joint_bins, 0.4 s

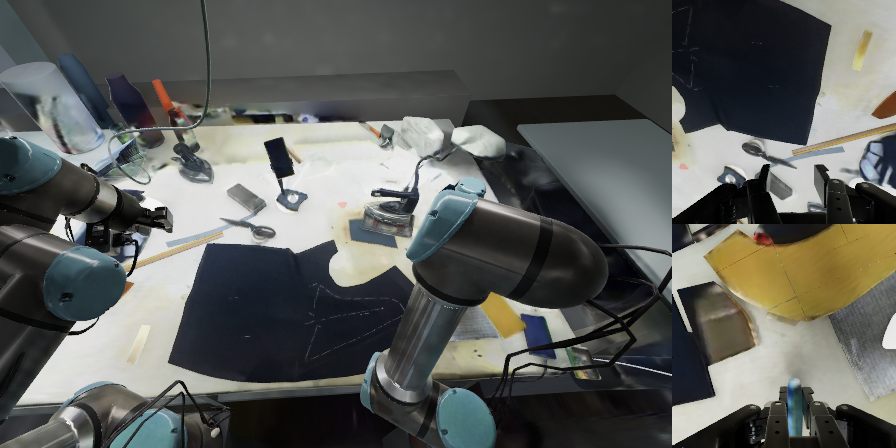R joints 59 -72 115 -133 -89 -97, 515 -456 53, 0 1 -100, -91 41 0, 18. L joints 67 -124 112 -101 -81 -26, 383 329 409, 41 0 -91, -7 100 -4, 48. Camera -51 -59 907, 65 -3 -76, -6 -100 -1

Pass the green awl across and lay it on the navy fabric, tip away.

155 105 149 125 146 162 1 108 170 119 122 103 64 105
